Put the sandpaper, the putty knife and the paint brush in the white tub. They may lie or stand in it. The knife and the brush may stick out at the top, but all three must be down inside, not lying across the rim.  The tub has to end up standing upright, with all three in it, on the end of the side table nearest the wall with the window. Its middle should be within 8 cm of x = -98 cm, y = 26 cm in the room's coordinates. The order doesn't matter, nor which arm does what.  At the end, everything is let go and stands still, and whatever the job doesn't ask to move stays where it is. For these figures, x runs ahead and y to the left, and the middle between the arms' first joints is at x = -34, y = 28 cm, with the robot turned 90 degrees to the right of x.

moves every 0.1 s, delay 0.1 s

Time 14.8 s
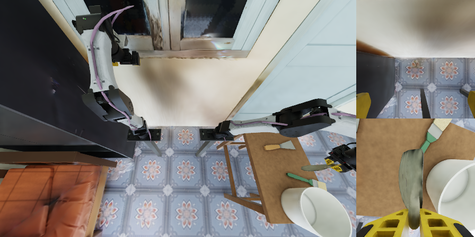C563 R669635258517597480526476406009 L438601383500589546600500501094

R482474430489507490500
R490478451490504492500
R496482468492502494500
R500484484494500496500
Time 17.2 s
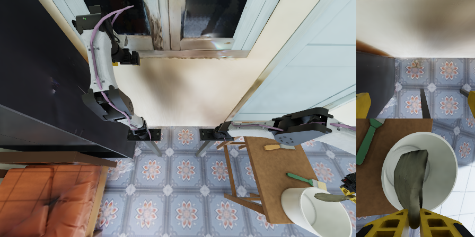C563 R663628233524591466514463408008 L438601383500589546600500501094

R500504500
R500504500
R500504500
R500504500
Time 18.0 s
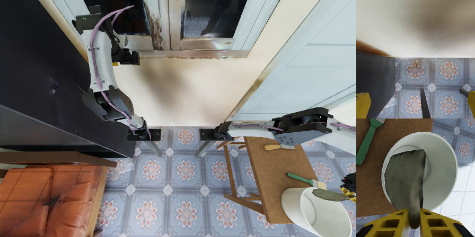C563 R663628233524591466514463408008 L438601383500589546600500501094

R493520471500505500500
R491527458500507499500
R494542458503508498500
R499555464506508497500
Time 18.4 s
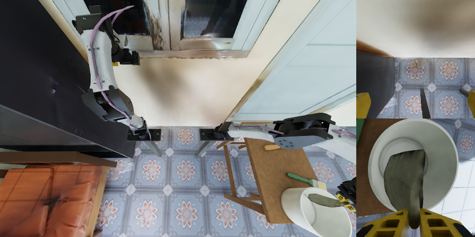C563 R659634225520592466509464407008 L438601383500589546600500501094

R508569480510506497500
R514576490512506497500
R517572489511505496500
R516565485509504495500
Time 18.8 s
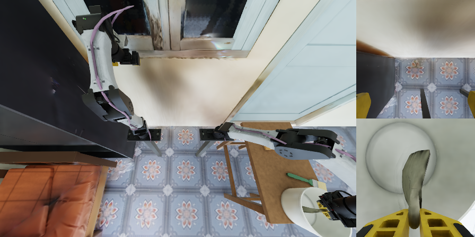C563 R658657218516596475503474403008 L438601383500589546600500501094

R513546483505503495500
R509528480502503494500
R508512483500502494500
R509501485499502494500
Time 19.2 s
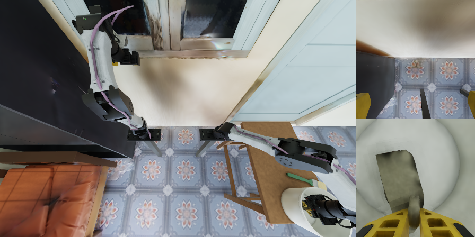C563 R659675216515597482501482402008 L438601383500589546600500501094

R509497490499501495523
R508497493499500496523
R505499496500500497514
R504500497
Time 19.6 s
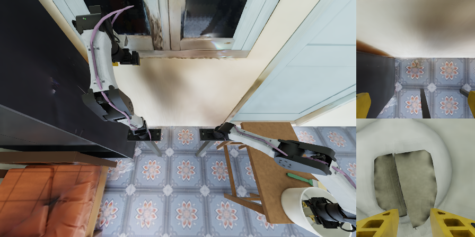C563 R661675213517597481500481402030 L438601383500589546600500501094

R504500497
R504500497
R503499497
R502499497
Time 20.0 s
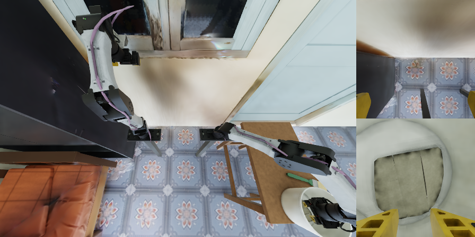C563 R661675213518597482500481402030 L438601383500589546600500501094

R501499498
hold
hold
hold
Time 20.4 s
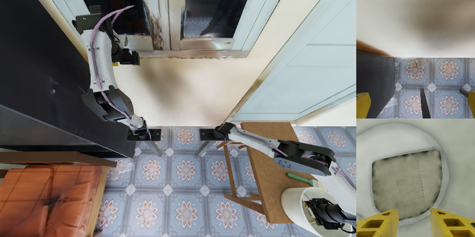C563 R662675212519596481500481402030 L438601383500589546600500501094

R500495501
R499490502
R498472509501500498531
R496455517502500497531
R495436535504500494517
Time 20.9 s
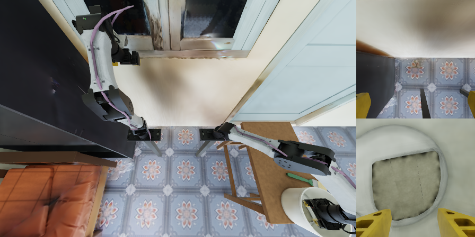C563 R662674213520596482500482402052 L438601383500589546600500501094

R495418550504499490500
R492422567503499488500
R494436581503498487500
R494469589504497489500
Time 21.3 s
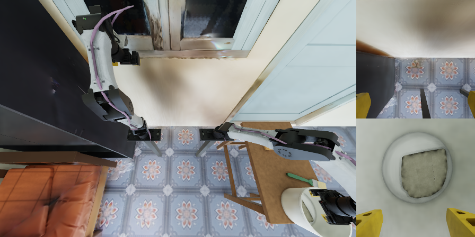C563 R658655226526595485499485401061 L438601383500589546600500501094

R496493587504497490500
R496513580504498490500
R498521575504498490500
R500522571503499488500
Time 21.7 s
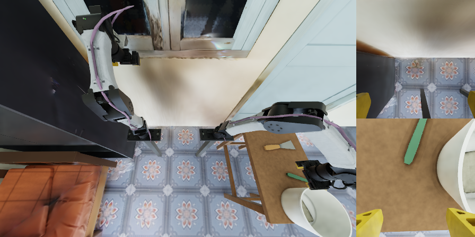C563 R654656256531595494504492400061 L438601383500589546600500501094

R502521569503499486500
R503522569503498484500
R504523568504498483500
R507524554504499484500
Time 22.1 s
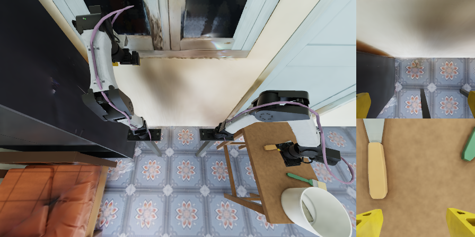C563 R650669280536593502509498400061 L438601383500589546600500501094

R511523541503500484500
R515514520501502486500
R515508508500503489500
R513502502500502492500
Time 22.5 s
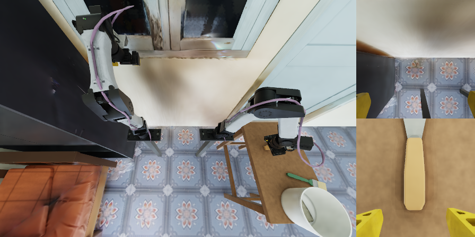C563 R650679293544590506511501401061 L438601383500589546600500501094

R507500502500502494500
R502499504500501496500
R499500504
R498500504
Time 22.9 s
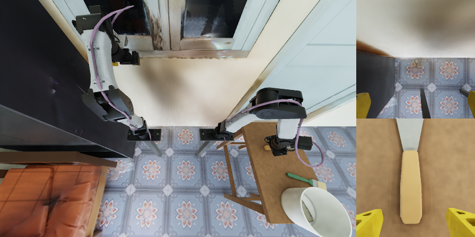C563 R653679293548587504509500400061 L438601383500589546600500501094

R498500504
R498499504
R500497503
R501496501
